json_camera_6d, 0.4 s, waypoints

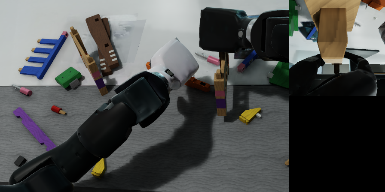R 162 -113 817, 27 -13 95, -96 -2 27, 18, tips 3 91 172, 5 133 184, -7 91 119, -28 92 121, -46 95 119. L 61 -38 841, -10 25 96, 76 -60 23, 32, tips 14 102 164, 16 158 170, 22 103 108, 41 105 108, 58 110 105. Camera 720, -19 -61 -77
{"right": {"position": [0.162, -0.113, 0.817], "rotation": [0.016, 0.992, 0.128, -0.963, -0.019, 0.269], "gripper": 0.018, "thumb": [0.003, 0.091, 0.172], "index": [0.005, 0.133, 0.184], "middle": [-0.007, 0.091, 0.119], "ring": [-0.028, 0.092, 0.121], "little": [-0.046, 0.095, 0.119]}, "left": {"position": [0.061, -0.038, 0.841], "rotation": [-0.641, -0.756, 0.132, 0.761, -0.605, 0.235], "gripper": 0.032, "thumb": [0.014, 0.102, 0.164], "index": [0.016, 0.158, 0.170], "middle": [0.022, 0.103, 0.108], "ring": [0.041, 0.105, 0.108], "little": [0.058, 0.110, 0.105]}}

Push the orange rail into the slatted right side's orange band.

{"right": {"position": [0.161, -0.114, 0.817], "rotation": [0.013, 0.992, 0.129, -0.963, -0.022, 0.267], "gripper": 0.000, "thumb": [0.003, 0.091, 0.172], "index": [0.005, 0.133, 0.184], "middle": [-0.007, 0.091, 0.119], "ring": [-0.028, 0.092, 0.121], "little": [-0.046, 0.095, 0.119]}, "left": {"position": [0.061, -0.054, 0.882], "rotation": [-0.676, -0.507, 0.535, 0.699, -0.670, 0.249], "gripper": 0.029, "thumb": [0.014, 0.103, 0.164], "index": [0.016, 0.157, 0.170], "middle": [0.022, 0.103, 0.108], "ring": [0.041, 0.105, 0.108], "little": [0.058, 0.110, 0.105]}}
